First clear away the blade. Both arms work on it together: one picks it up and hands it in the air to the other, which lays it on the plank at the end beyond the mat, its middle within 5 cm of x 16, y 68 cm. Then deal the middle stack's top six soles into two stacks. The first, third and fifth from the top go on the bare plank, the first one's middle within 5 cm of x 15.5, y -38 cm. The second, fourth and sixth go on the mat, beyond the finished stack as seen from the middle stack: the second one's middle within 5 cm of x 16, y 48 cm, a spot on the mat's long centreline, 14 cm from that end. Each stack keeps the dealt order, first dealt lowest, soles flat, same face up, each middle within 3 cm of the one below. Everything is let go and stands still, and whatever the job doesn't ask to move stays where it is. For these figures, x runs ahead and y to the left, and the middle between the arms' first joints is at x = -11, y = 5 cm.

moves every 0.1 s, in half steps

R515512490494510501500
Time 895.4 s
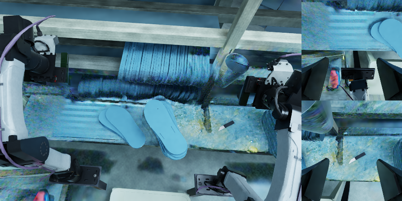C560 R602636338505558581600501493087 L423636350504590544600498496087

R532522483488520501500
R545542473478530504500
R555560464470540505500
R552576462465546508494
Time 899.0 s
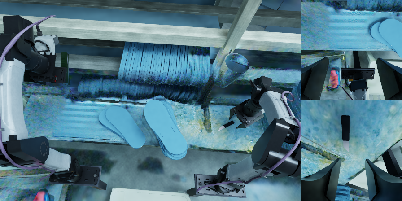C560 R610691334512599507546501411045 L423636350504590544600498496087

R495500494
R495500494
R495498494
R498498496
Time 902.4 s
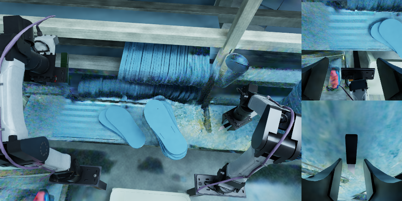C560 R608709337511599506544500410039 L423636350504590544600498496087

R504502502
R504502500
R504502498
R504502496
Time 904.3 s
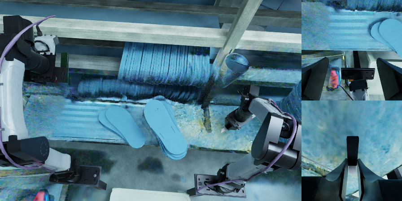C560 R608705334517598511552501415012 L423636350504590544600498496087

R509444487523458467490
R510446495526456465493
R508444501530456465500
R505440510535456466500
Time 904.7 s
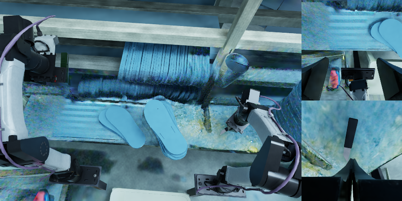C560 R607699329525594525569501427000 L423636350504590544600498496087

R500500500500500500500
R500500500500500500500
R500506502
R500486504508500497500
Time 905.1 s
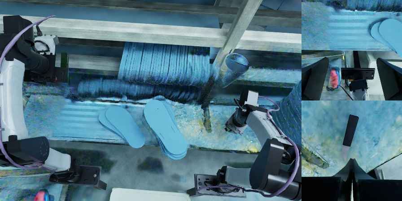C560 R606700328525594523571499430000 L423636350504590544600498496087

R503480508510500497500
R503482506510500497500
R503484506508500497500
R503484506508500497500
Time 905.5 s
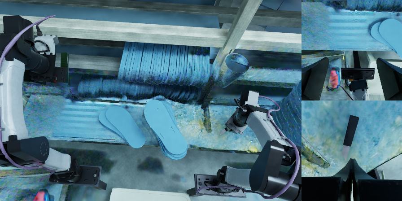C560 R606699328525593525571500430000 L423636350504590544600498496087

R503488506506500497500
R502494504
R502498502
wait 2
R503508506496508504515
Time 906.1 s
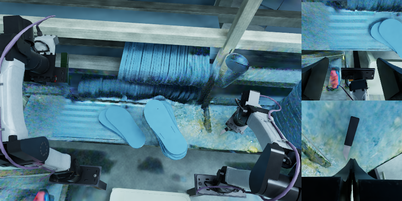C560 R606698329526593526571500430001 L423636350504590544600498496087

R505518508493514509515
R508532515486522516528
R510540521482528522517
R508528521488526519510
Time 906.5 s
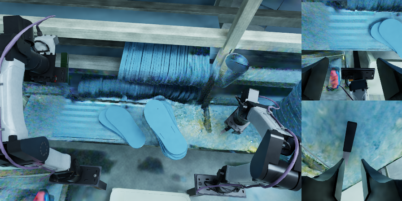C560 R608702330524595518565498424030 L423636350504590544600498496087

R500522522488526521509
R494518521489526525508
R494518519488522523505
R491520507488518521500
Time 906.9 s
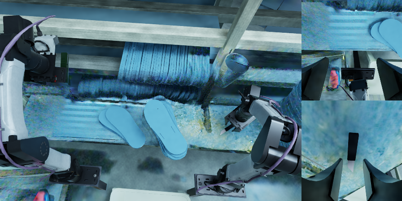C560 R610704334520597513557500418037 L423636350504590544600498496087

R486520501490514519500
R488522503492512517500
R490518503494510515500
R490520503493506513500
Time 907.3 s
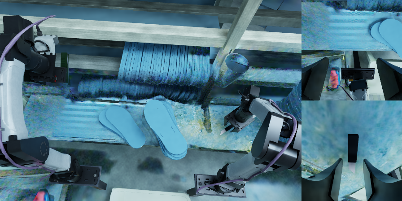C560 R609707334516598509553499415037 L423636350504590544600498496087

R492520503495504513500
R492520505495504511500
R492516505497504510500
R493512507499504508500
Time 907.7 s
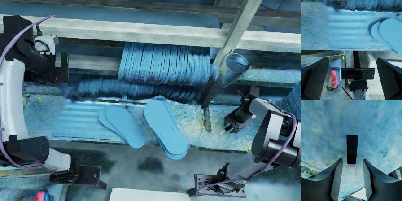C560 R609708333515599508552499415037 L423636350504590544600498496087

R493510507499504508500
R493510507499504508500
R495510507499504508500
R495508507499502508500
R499504506
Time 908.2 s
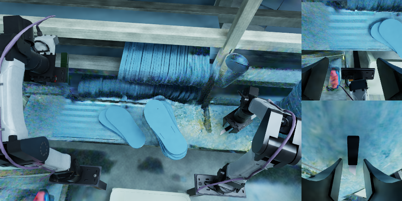C560 R608709334512599507551499414037 L423636350504590544600498496087

R499500506
hold
hold
hold
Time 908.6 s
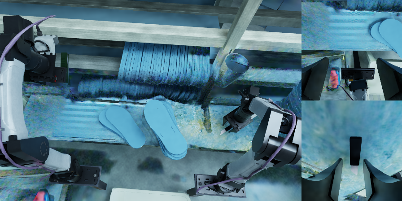C560 R608709334511599507551501414037 L423636350504590544600498496087

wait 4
R500502498
hold
hold
R502502500500500498463
R500502500500500498463
R500502500500500498480
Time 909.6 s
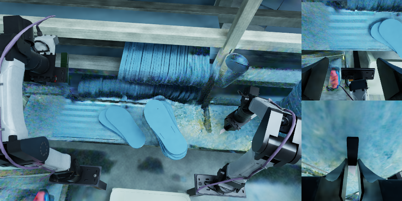C560 R608709334511599507551500414017 L423636350504590544600498496087

R500502500500500498484
R502502500500500498484
R502502500500500498484
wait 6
R502502496
R502502496
R502502496
R502502496
hold
hold
hold
R499482492502496496490
R497464488505490491490
R493456491512480483490
R490450497520470476490
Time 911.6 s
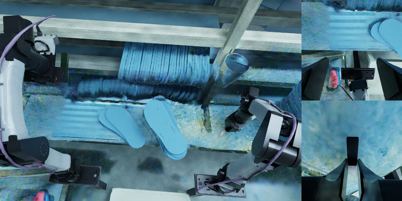C560 R608708332516598508553498416017 L423636350504590544600498496087

R483448508527462473490
R486448516529460471490
R486448520533458470490
R485444526535458470490
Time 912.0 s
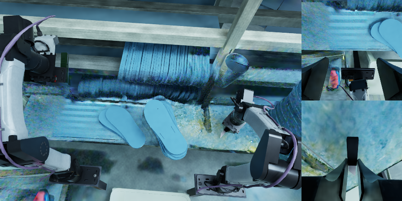C560 R604703331525594522568499427017 L423636350504590544600498496087

R483442526537458472490
R481438530537458474490
R477436533540458476490
R473432533540456476490
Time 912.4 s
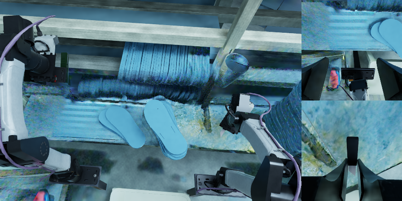C560 R600697331530586541581500441017 L423636350504590544600498496087

R469430533542456477490
R465426534544456479490
R464424536544456481490
R460420536546456483490
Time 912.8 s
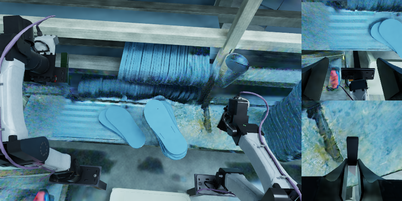C560 R595690333527576560591500459017 L423636350504590544600498496087

R456416537547456485490 L512500499508508499500
R449414535547454489490 L524498497514514499500
R443410536547452491490 L540496494526524497500
R436410537548450495490 L553488492536534496500
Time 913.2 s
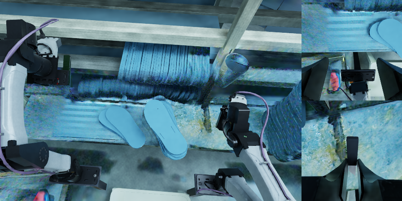C560 R590682335520563575597499476017 L426638349506588548600498491087

R427408536548448497490 L560482494542540494500
R423404534548446499490 L562480501543542491500
R419400531549444503490 L565484507543544489500
R415396529551442505490 L569488509541546488500
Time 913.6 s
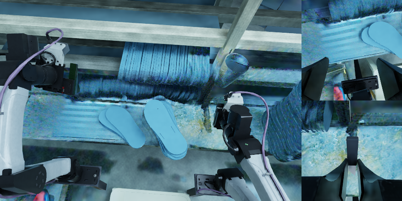C560 R584675337507552585600500492017 L433637346517579559597498476087

R408394526551442507490 L571486507541548488500
R404392522551440507490 L573482506543548485500
R401390518549438509490 L577482504543548483494
R401386514549438511490 L579480502540550482494
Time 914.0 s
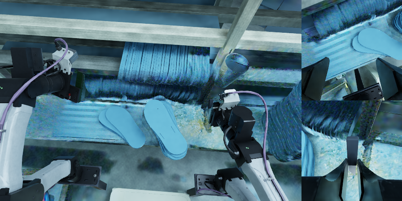C560 R574667339486539591599502514017 L442638345534568565590497457085

R397382511550436513490 L582478499540550480492
R392378507550436513490 L582478497538550480495
R392376501550434515490 L586480493538552478493
R391372497548434515490 L586478491536552476500
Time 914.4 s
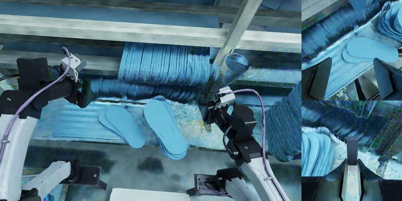C560 R561660341461526588592506539017 L455639343556554563577496436075

R390372491546432517490 L587476487535552474493
R415382491544446514490 L563474491528540481495
R414378485544446515490 L565474489528540481500
R411380479542444516490 L571474485528542479500
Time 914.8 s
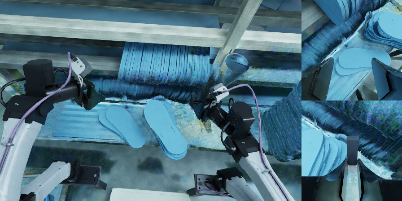C560 R553656341445520581583508555017 L463638342569544558566495425069

R399378472542436518490 L584482475528548475500
R396382467538432518490 L589480470525550473492
R397392459536432518490 L591476468525550471492
R400396450534430519490 L593472466521550470491
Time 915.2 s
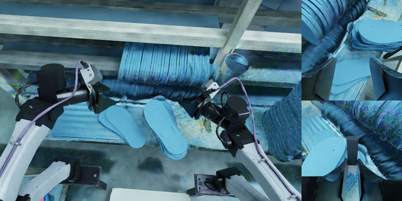C560 R540651340426512566567509574017 L475639339584532543547496412061

R404402444532430519490 L593474462519550470495
R409414437530430515490 L592474460517550468493
R415422435528432515490 L590480460513550470495
R436426442528446513490 L567482471508538477500
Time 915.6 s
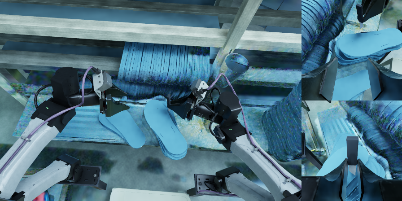C560 R527649334409507541542511590017 L491638332596518520521497402053

R448434445525452511490 L558480474508532481500
R456436448525456509490 L552480474506528481500
R457440450525456509490 L551488470504528483500
R461446456523460508490 L544494475503524488500
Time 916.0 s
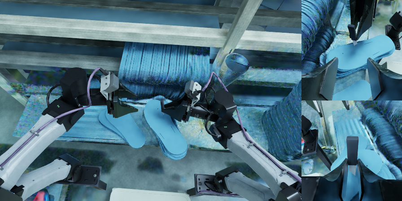C560 R521648330404505527528511595017 L499636329599510508508498400053

R470446461523466508490 L532494481503518490500
R474444465523470510490 L526494481503516492500
R478444466525472509490 L522498484501514492500
R479448468523474508490 L520502484499514494500
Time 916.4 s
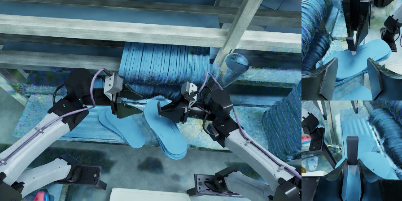C560 R519649327402505520520512597017 L503635327600506502502499400053

R479450470523474508490 L520504484499514494500
R479450470523474508490 L520504484499514494500
R481452470523474508490 L520504482499514494500
R485450473523478508490 L515504486500510496500
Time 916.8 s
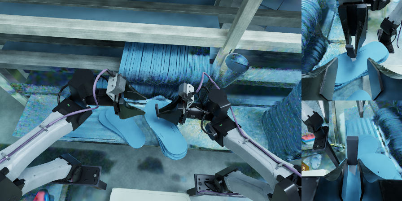C560 R517650325401506515516513598017 L506635326600504497497499400053

R488446477525480509490 L509504489500508498500
R490446481525482509490 L505504491500506498500
R490446481525482509490 L503506494498506498500
R490446481523482510490 L503506494
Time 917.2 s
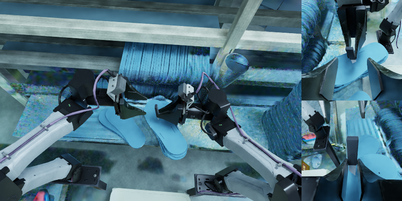C560 R517649325401505514514512598017 L506634325600503496496500400053

R490446481523484510490 L503508494
R492454483521486508490 L501508494
R497472486515490505490 L502504496
R499486490508494503490
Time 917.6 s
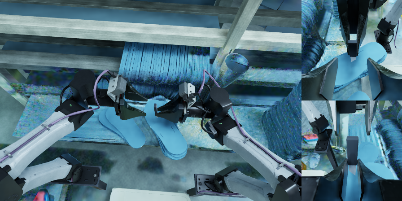C560 R515644323400501508508504600017 L506635325600503494494499400053

R501492494
R502494498
hold
hold
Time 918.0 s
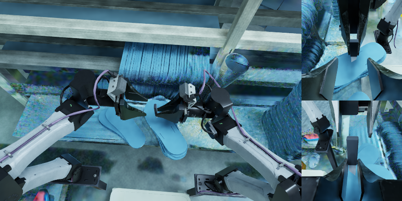C560 R515643323400500506506502600017 L506635324600503494494499400053

hold
hold
hold
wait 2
L512500497500498502492
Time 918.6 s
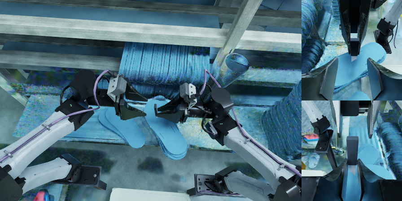C560 R515642323400500506506501600017 L507635324600503494494499400051

L523498494500498502492
L532494495500496504489
L529492505500492502494
L522486514500488502500
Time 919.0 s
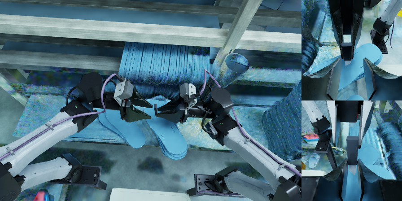C560 R515642323400500506506501600017 L511637321599505491491497400039

L518478516502488500500
L518474516504490500500
L518474514504492500500
L518476514504492500500
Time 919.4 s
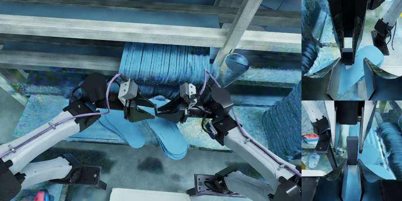C560 R515642323400500506506501600017 L514637321600505492492497400039

L518476514504492500500
L511476513504492498500
L507476513504492498500
L503476514504492498500
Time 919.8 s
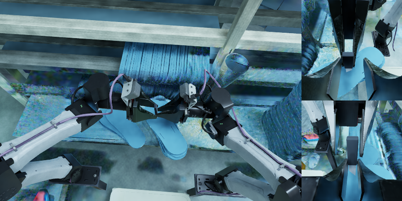C560 R515642323400500506506501600017 L515637321600506493493497400039

L501476514504494498461
L501476512504494498461
L501476510504496498480
L501476506504498498485
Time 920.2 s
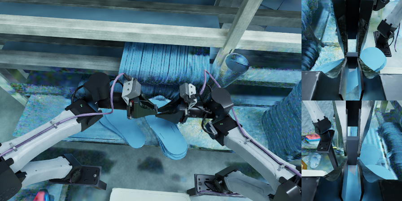C560 R515642322400500505505503600017 L516637322600506495495497400016

R500504502 L501478506504498498485
R498504502 L501480506504498496485
R500506504 L500482504504498496490
R500508504 L500482504504498496490
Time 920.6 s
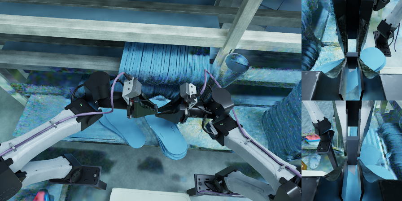C560 R515642322400499506506502600017 L516636322600507495495496400016

R500508504 L500482502504500496490
R498508502 L500484502504500496490
R498508502 L502484502504500496490
R500508502 L502484500504500496490
R500508504 L502486500504500496490
R500508504 L502486502504500496490
R500508502 L500486502504500496490
R500508502 L502486502
R500508502 L502486502
R500508502 L502486500
R500508502 L502488500
R500510502 L502488500
R500510502 L500488502
R500510502 L500488502
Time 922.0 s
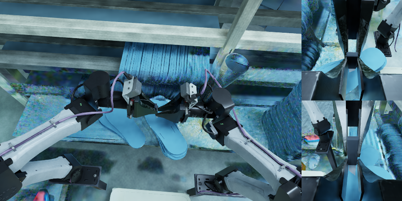C560 R515641322400499506506501600017 L516636322600507495495497400016

R500510502 L500490500
R500512502 L502490500
R500512500 L502492500
R500512500 L500492500
R500512500 L500492500
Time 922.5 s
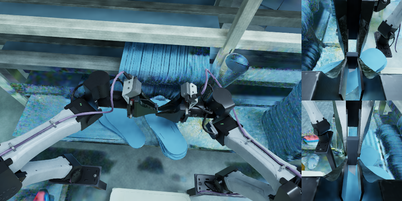C560 R515641323400498506506500600017 L516635323600506495495497400016

R500514500496500496490 L500494500
R500514500496500496490 L500494498
R500516500494500497490 L500496498
R500518500494500497490
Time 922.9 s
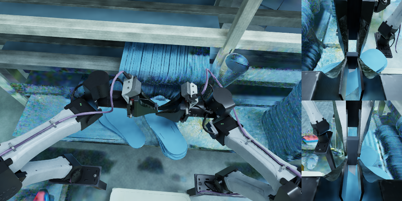C560 R515640323400498506506499600017 L516635323600506495496498400016

R500518498494500497490
R500518498494500497490
R500518498494500497524
R500518498493500495524
R500518498491500495520
R498510496492498499500 L493554495489500513490
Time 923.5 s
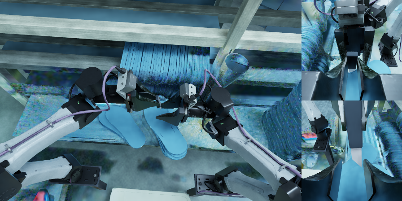C560 R516643323400501507507500600039 L517623323600495495496508400016

R498500496494498501500 L493586495480500524490
R497494494 L496590496478500524490
R497490494 L496580496480500524490
R518494496498502500500 L468570501482498522490
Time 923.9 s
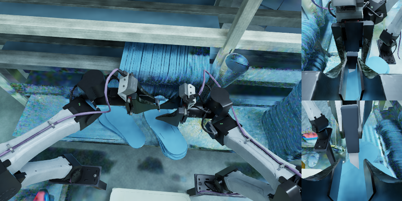C560 R516644323400502507507502600039 L516629323600498495495504400016

R538498500500506496500 L442558504486496520490
R544506501499514490500 L423560514488488523490
R540510502501518486500 L419558517491482525490
R530514499500516484500 L429562514491482527490
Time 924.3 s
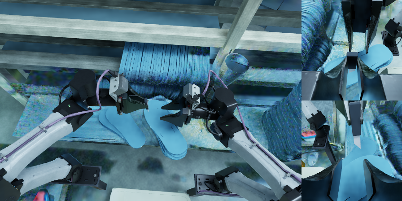C560 R520645323401506513513504599039 L506634327600505504503503400016

R529520507500520482500 L429580515487480532490
R530518513500524480500 L425588518483478534490
R528508513502524480500 L425586518483476534490
R527500511504524477505 L421584514484474536490
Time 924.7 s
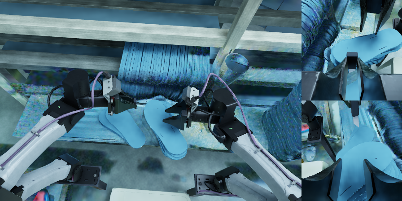C560 R523651324404517522524508597040 L496642331597517515515503401016

R527494511506522477505 L419584513484474538490
R525492509506522479500 L419580511484474536490
R524494503504520477507 L414578509482476538490
R522494500502518478507 L412574505482476538490
